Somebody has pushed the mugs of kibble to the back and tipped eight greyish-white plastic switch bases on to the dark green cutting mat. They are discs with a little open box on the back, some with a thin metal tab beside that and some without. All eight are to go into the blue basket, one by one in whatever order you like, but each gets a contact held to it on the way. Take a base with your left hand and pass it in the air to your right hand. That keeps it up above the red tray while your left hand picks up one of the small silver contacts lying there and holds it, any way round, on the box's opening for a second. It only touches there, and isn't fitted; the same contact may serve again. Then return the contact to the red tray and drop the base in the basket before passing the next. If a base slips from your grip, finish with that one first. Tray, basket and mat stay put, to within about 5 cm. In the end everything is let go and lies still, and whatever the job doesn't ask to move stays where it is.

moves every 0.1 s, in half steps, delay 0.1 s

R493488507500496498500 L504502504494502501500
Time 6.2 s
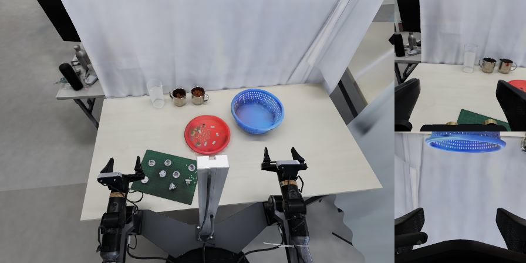C558 R579684345501510600400506501100 L427684334493509599600496508100

R489478513501494494500 L507504507488504503500
R475458530501486488500 L513506513478508504500
R462436543505480484500 L519504518471512506500
R460430545508480483500 L519504518471512506500
R456434550508478483460 L519506518471512506460
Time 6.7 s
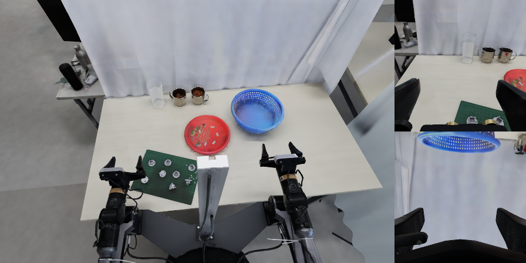C558 R575678351494512599401511493100 L429686336497524597600500504100

R449442556505478484460 L520508520471512508460
R447446560505476484461 L520508520471514508460
R441452561507476485480 L520508522473514510468
R436460563509474485492 L522510522471514510481
R436464563509474487500 L520512522473514510493
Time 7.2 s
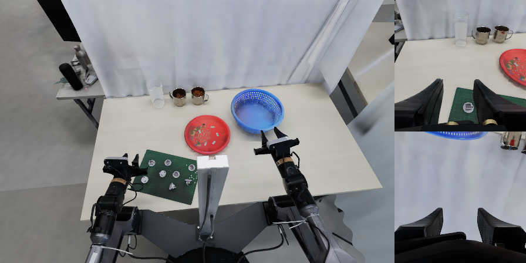C558 R565671362480513597405520478048 L433689340503543590600504495035

R432472563509474489500 L522514522473516510500
R426478562507474491500 L522516522471516510500
R427482558507474493500 L524516522471516510500
R427488556507476493500 L526518522471516508500
R425494554507476493500 L528520522473516508500
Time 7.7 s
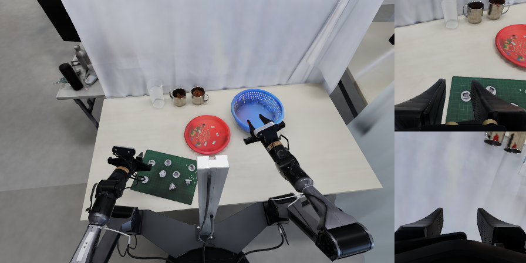C558 R552669374465514593411527462047 L437693344508561579598508484034

R423500552507474493500 L526520522473516510500
R422510550507474493500 L526522520473516510500
R418510545508474495500 L526524520473516510500
R418512541508474497500 L526526520473516512500
R421518537506476497500 L527528518473518512500
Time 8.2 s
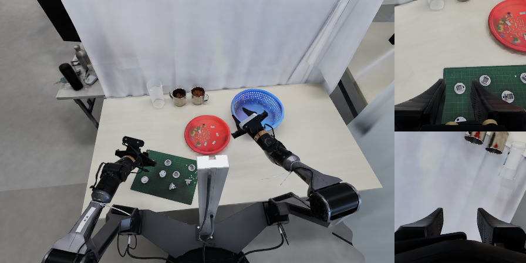C558 R537675384451516586420531448047 L442698348511576564596510472034

R419522533506476499500 L527530518473518512500
R419526531506476499500 L527532518475518512500
R420530525506476499500 L529534516473518510500
R420534521506474499500 L529536514473518510500
R422536517506476501500 L529534514475518510500
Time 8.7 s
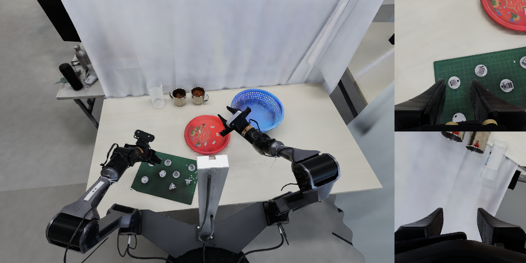C558 R523683390439517577429532437047 L446706351511588546591510459034

R427536514506476501500 L535544513471520512500
R431534510506478501500 L539554511465522515500
R453518506506486501500 L541564510460526517500
R472502502506490503500 L540564505462526517500
R486492501506496503500 L528546502475520512500
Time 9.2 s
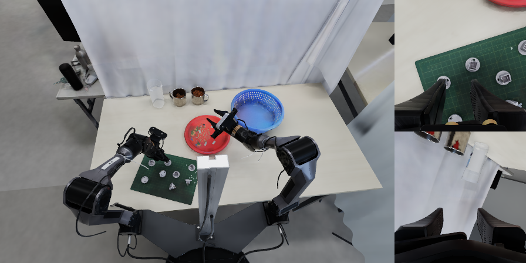C558 R512691392431518570437532429047 L454718354507597522583506445034

R490488501506496503500 L522540500479516510500
R492490501 L518534500481514508500
R492490501 L518534500481514508500
R494492501 L516530497483512507500
R496496502 L514524497485510507500
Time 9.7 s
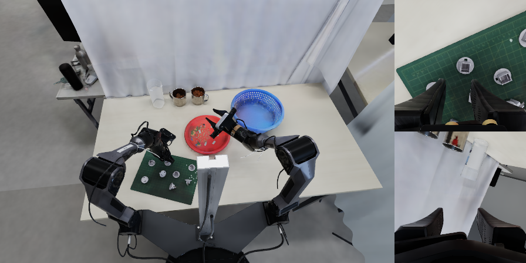C558 R511690392430515569438533429047 L457725354504600509578503437034

L512518497490510505500
L510516497490508505500
L508516495492508505500
L508516495490508505500
L508514497492508503500
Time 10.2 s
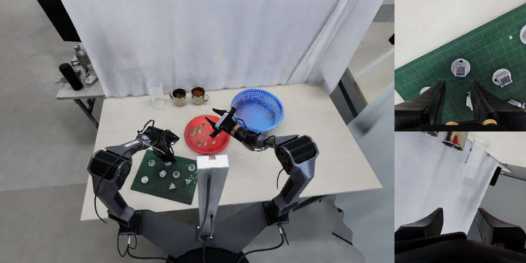C558 R511690393429515569438533429047 L459729354501600503575501434034

L506508499494506503500
L504504498496504502500
L504500498
L504500496
hold
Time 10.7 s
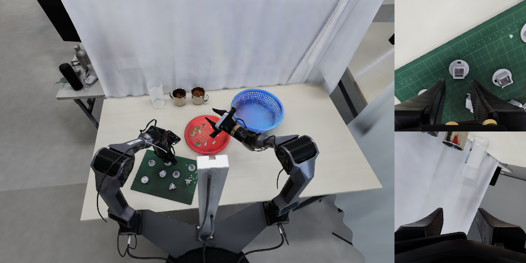C558 R511690393429515569438533429047 L459730353500600500574500433034

hold
hold
hold
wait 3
L500518502
L502538504
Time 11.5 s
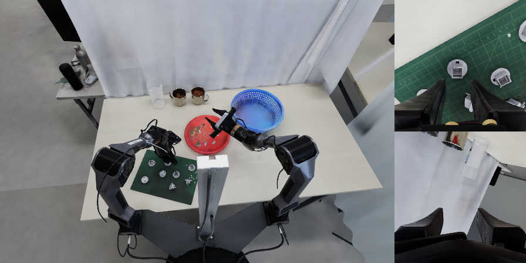C558 R511690393429515569438533429047 L460731353500600499573500432034

L503548506
L502550504
L500538500
L500528498
L500518498
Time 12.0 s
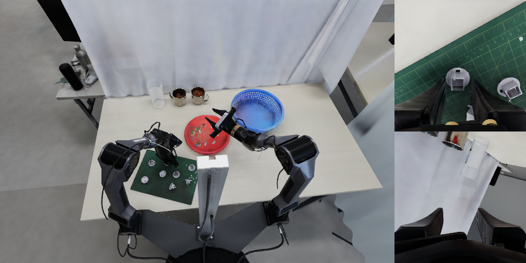C558 R511690393429515569438533429047 L460738354499600499573500432034

L500512498
L498508498
L498506496
L498506496
L498506498
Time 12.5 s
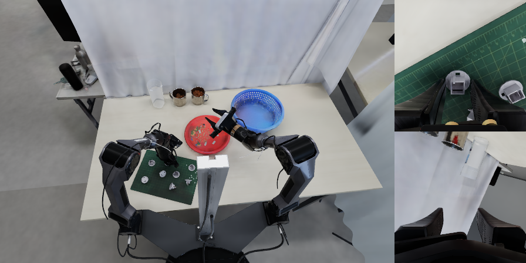C558 R511690393429515569438533429047 L460740354499600499573500432034

hold
hold
L500500500502500500466
L498500500500500500466
L500470500500500500481
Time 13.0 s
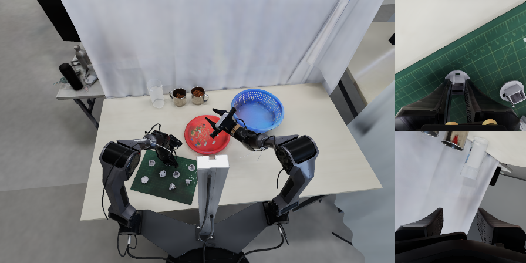C558 R511690393429515569438533429047 L460740354500600499573500432016

L500440500500500500485
L500444500500500500485
R494508497 L511434517503498494485
R490516495500496500500 L519430532501496488490
R487520493498494500500 L525424538501494484490
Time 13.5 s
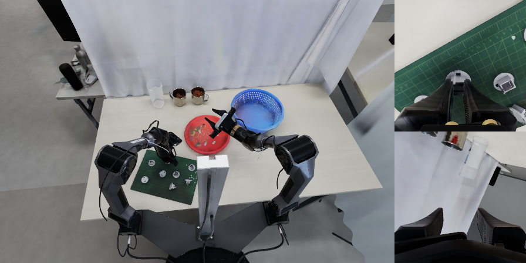C558 R510691392429515568439534428047 L461731355501600500573499431016

R481532490498492502500 L534430549500492478490
R473544486498488502500 L541442558500490474490
R465552483498484502500 L547448564499488470490
R475536486500488502500 L534466545498490478490
R471536487500488502500 L534472547498490478490
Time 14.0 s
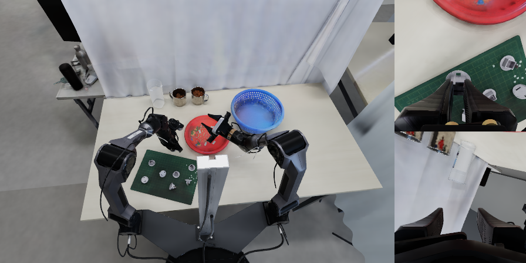C558 R505699390423516562444531423047 L469721367517599502576488436016

R465538489500486502500 L540472554498490476490
R457548488500484502500 L548468568499490470490
R469536489500488502500 L536474549498492476490
R470530493500490502500 L534474547498492476490
R470524497500492502500 L532474545498492478490
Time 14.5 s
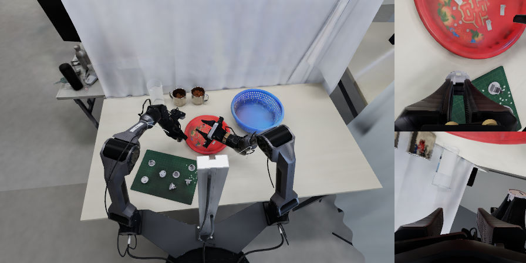C558 R499708388418516555450530418047 L476718377531595502577476441016

R468524499500492502500 L534472547498492478490
R472522498500492502500 L530474543498494480490
R478520498500494500500 L525476534500494482490
R484512499 L518480524499496486490
R488508501502496500500 L514482519499496488490
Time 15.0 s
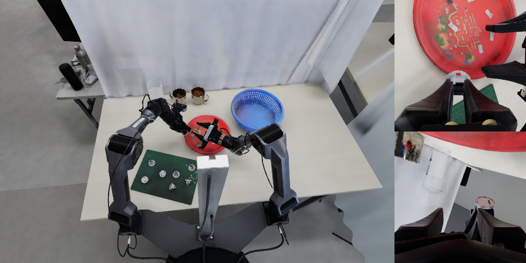C558 R493712388416515551454529416047 L482716385541591503577467445016

R490504501 L512482519499498490490
R492504503 L512480519499498490490
R492502503 L510480519501498490490
R492502501 L511482517501498490490
R492504501 L511482517501496490490
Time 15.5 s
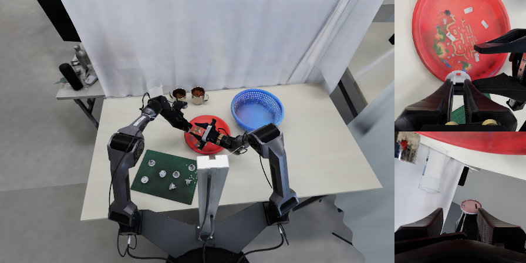C558 R491713388415515550456530416047 L484715388545589504576464446016

R496504502 L509484513499498492490
L505484508499498494490
L501484506
R502500504 L502486504
L500486504
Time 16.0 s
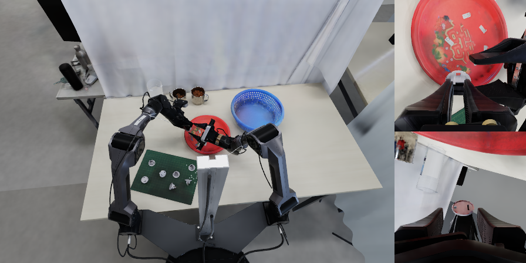C558 R490714388414515550456530415047 L485714389547588504575462446016

L500486504
L500488504
L502492502
L502496500
hold
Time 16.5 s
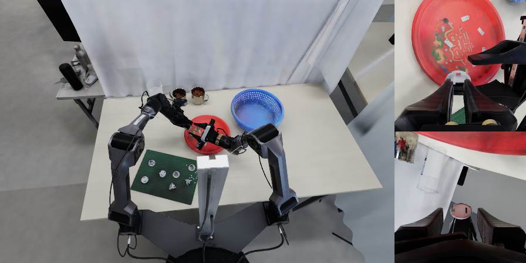C558 R490714388415515550456530416047 L485713389548588504575461447016

hold
R492502505498500500500
R483502509
R479504510496500502500
R483504507
R485506507
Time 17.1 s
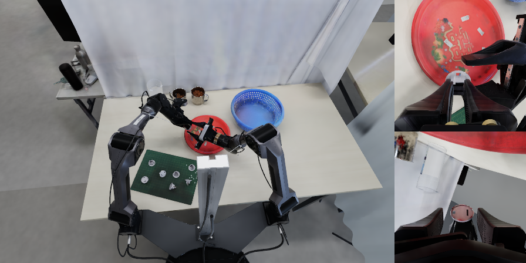C558 R487714390414514550456530416047 L485713389548587504575461447016

R485506507
R485506509
R490504505
R492504503
R494504503
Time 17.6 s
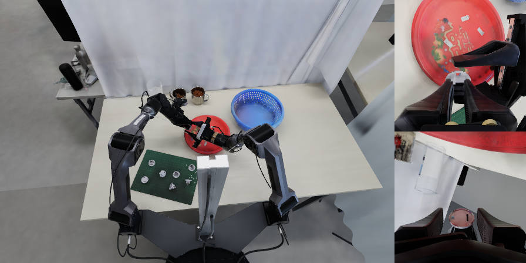C558 R485714391415514550456530416047 L485713389548587504575461447016

R496504504
R498504502
hold
hold
hold
R498502500
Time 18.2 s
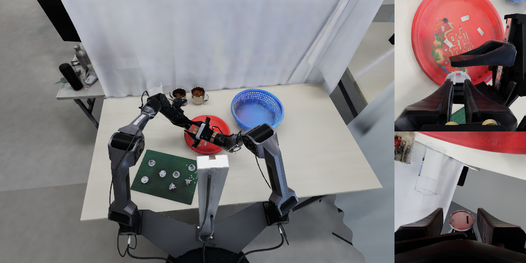C558 R484714391415515550456529415047 L485713389548587504575461447016

R498500500498502500460
R498500500500502500460
R500500500500500500467
R502498502500500500468
R502500502500500500468
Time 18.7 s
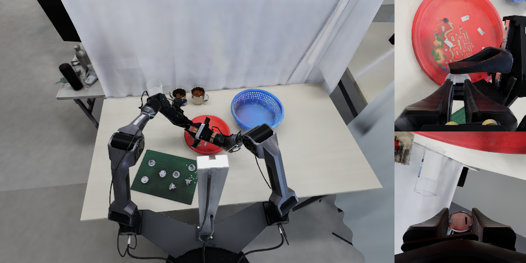C558 R484715391415515550455529415032 L485713389548587504575461447016

R500498500500500500468
R500498500 L498500500500500500514
L500500500500500500513
L500500500502500500511
hold
R514494505 L484474499
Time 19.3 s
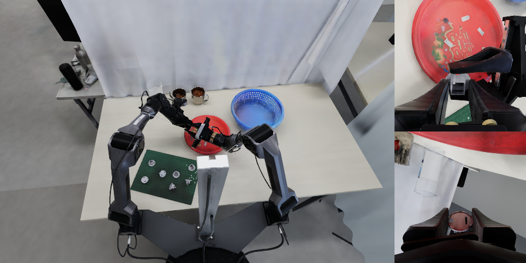C558 R484715391415515550455528415032 L485713389548587504575461447028

R529488513502498498490 L468448495504498500500
R527488510 L472452496
R543482514502496496490 L481462492504498504500
R559480517503494494490 L493476489503496510500
R567480520503494494490 L497484488501496512500
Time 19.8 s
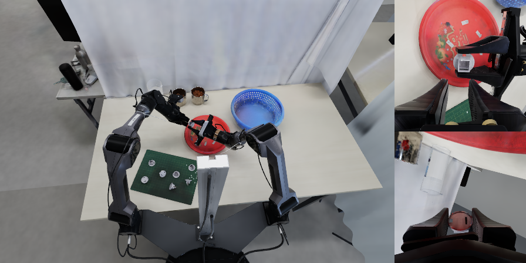C558 R491712395415515550456530415032 L481705389548587508577462448028

R570480522503494492490 L522510482502496518500
R569478520503492492490 L542536477502494524500
R569478520503492492490 L554554475504492528500
R569476520505492492490 L558564479506490527500
R568472522505492492490 L555570485506490525500
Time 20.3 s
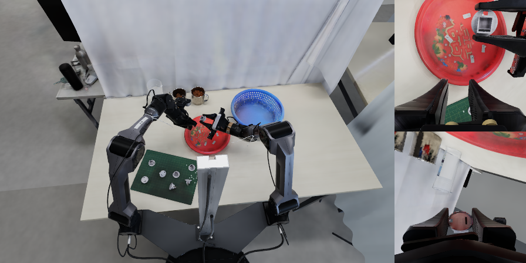C558 R505708401414518547460533414032 L489709384534593510584475452028

R570470524504492494490 L555576489506490525500
R547478516502494496490 L535558493504494518500
R545478514502494496490 L535558491505494516500
R543476514504494496490 L537556491505494516500
R545474514504492496490 L539558491507492517500
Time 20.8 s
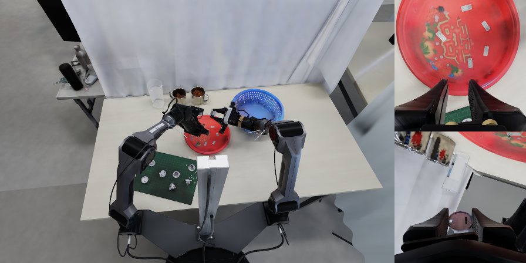C558 R517704406413521545464535414032 L498720382522596514589486456028

R543474514504494498490 L537554491505494516500
R530480507504494500490 L526536498505496510500
R518484502 L522526502505498508500
R512486499 L522520506507500507500
R512486499 L522520506507500507500
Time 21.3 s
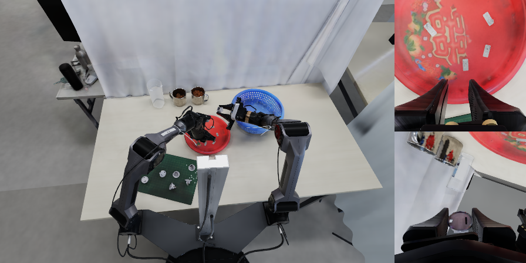C558 R523701408413522544466537414032 L503728379514598515591494460028

R510488499502496500490 L520518504505500506500
R510488499 L518518504505500506500
R510488499 L518516504505500506500
R510488499 L516516501505500506500
R508488499 L516516501504502504500
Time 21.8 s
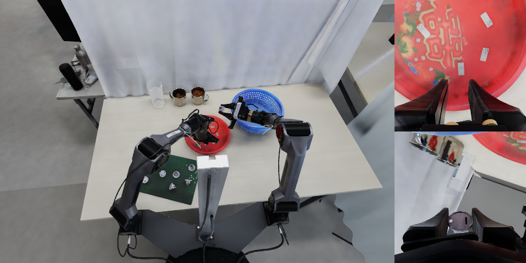C558 R526701409413522543467537413032 L506731379510598517592498462028

R504488498 L512512501
R502490498 L508506503
R500490496 L506504504
R500492496 L506502504
R500492496 L504502504
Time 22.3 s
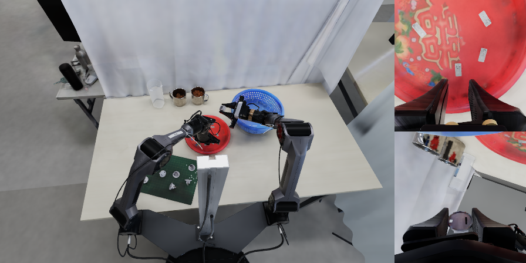C558 R526700410413522543467537413032 L507732379509598517592498462028

R500492496 L504504504
R500492496 L504504502
R498494498 L504502502
hold
hold
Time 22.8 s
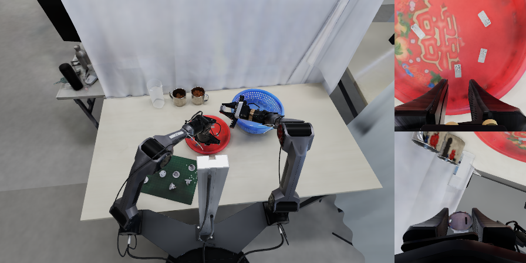C558 R526699409412521542467538413032 L507732379508598518592499460028

hold
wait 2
L501516506500492500500
L505532514500486500500
L505540514500486500500
L503540512500488502500
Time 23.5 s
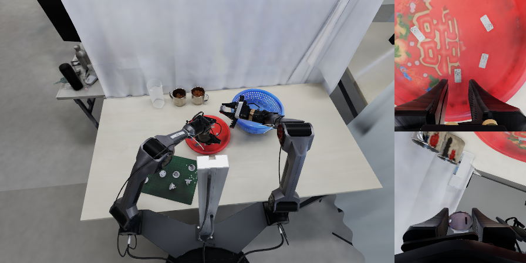C558 R526699409412521542467538413032 L508736381508598519594500465028

L501530508500494500500
L503520506
L502510504
L500504502
hold
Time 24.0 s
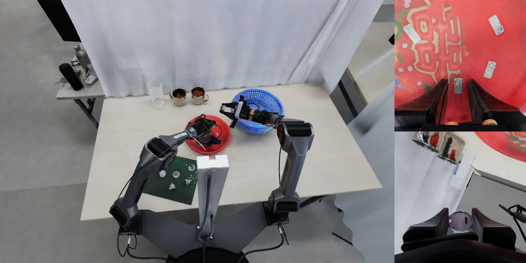C558 R526699409412521542467538413032 L508741382507598519595500468028

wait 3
L498502500
hold
L498502500500500500472
L498502500500500502472
R492510499 L482486478500500502485
R482518498 L465470459500498502493
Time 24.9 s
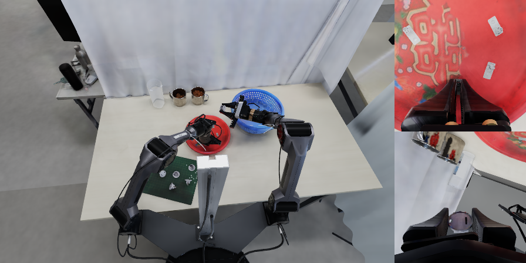C558 R526699409412521542467538413032 L508740382507598520595500468007

R484518499 L469470463500500500493
R472536498500500498490 L476448478503502492493
R462554497 L479432490503506486493
R462558497 L481432492501506484493
R472552498 L489428511502506478493
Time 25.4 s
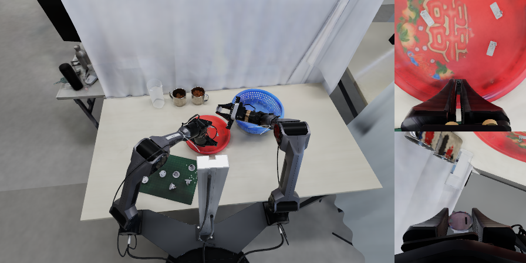C558 R520703408411520541469539413032 L503730377512597520594496466007

R482542498 L498428526502508474493
R484538499 L501422536502510472493
R490532497 L510420549503512470493
R496528498 L517420556503512468493
R500524498 L521426556503514468493
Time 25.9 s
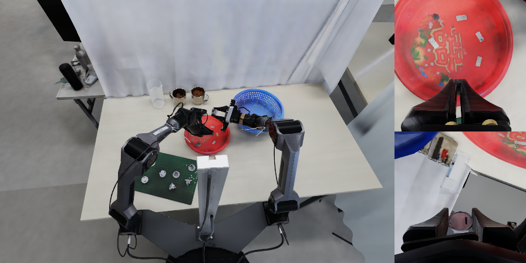C558 R516706408411520542468539414032 L503716386531593522590479461007

R502524498 L515456533500510480493
R502524498 L515466531498510482493
R502522498 L515468531498510482493
R502518498 L519464534498512480493
R500510500 L513464531500510482493
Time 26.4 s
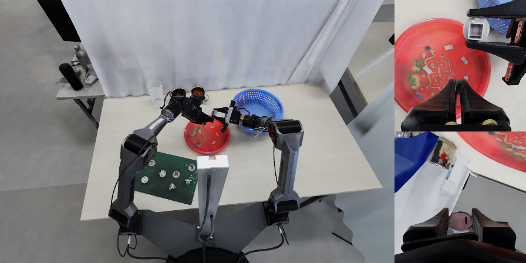C558 R517708408412521542468538413032 L507707395546586521583466456007

R500506500 L512470523499508486493
L509480511499506490493
L507484509497506492493
L507486507497506492493
L507486509497504492493
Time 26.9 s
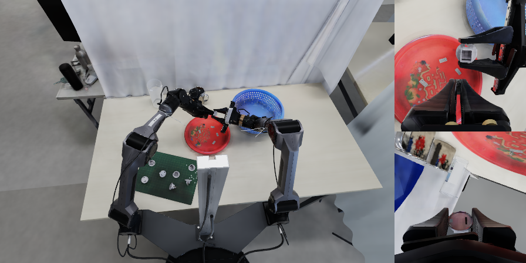C558 R517709408412522542468538413032 L509703400553583520579460453007

L505486508499504492493
L505484508499504494493
L505484506499506494493
L506486504499506494493
L504492500498504496493
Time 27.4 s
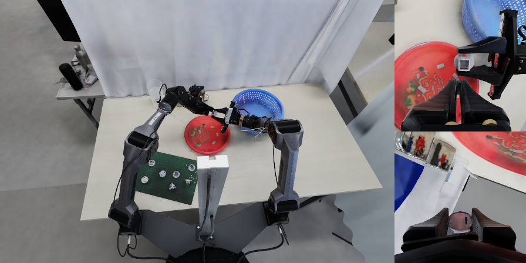C558 R517709408412522542468538413032 L509701403556580519577458452007

L502494496
L503496494
L503496494
L503496494
L503496494
L502496496
hold
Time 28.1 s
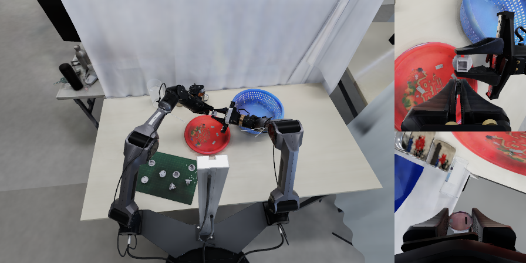C558 R517709408412522542468538413032 L510700402557580518576457452007

hold
hold
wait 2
L509510509500500498493
L517518515
L523522518502500498493
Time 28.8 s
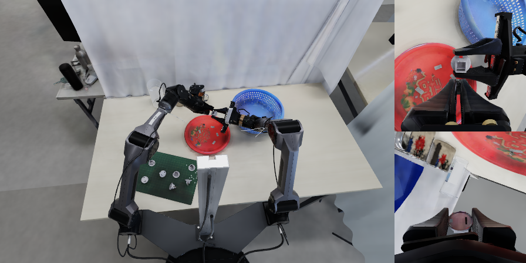C558 R517709408412522542468538413032 L511701403558580518576456452007

L517518511
L515514509
L517508508
L521508510
L521508508
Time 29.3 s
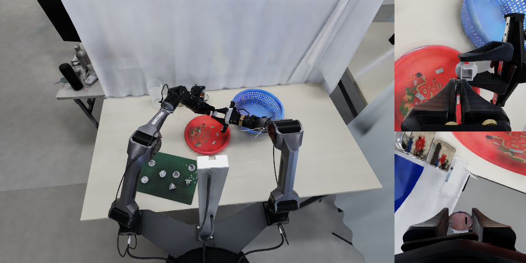C558 R517709408412522542468538413032 L512705405558580518576456452007

L521508508504498496493
L520510506
L518508506
L514510501
L510510499
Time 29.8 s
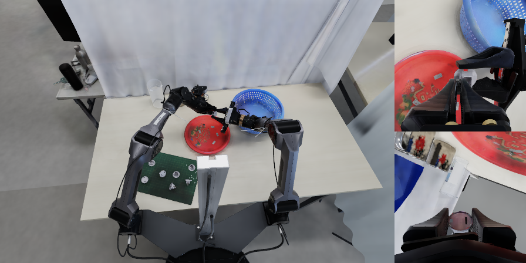C558 R517709408412522542468538413032 L514706407559579519575455452007

L510506497
L510506497
L508506497
L508506497
L508504497
R498494500 L508502497
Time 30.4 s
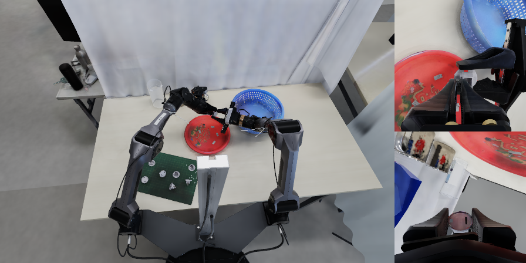C558 R517710408412522542468538413032 L515707407559578520576456452007

R498494500 L506500497
R498494500 L504502496
R496494500 L502500496
R496494500
R496494500
R498494498
R496494500
R498494500
R498496500
R498496500
R498496500
R498496500
R498496500
R498496500
R498496500
R498496500
R498496500
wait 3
L492490495
L483480492
R525494488498506500490 L477492484499502508493
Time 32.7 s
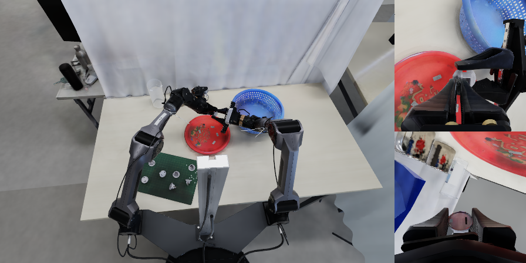C558 R517709408412521542468538413032 L515706407559578520576456452007

R552494478494514497490 L474506480499502514493
R580496479486524495490 L470536469500504524493
R599494488484532495490 L463562467501504532493
R589504497482530494490 L463554481506502529493
R589516514478536494490 L465548489510500529493
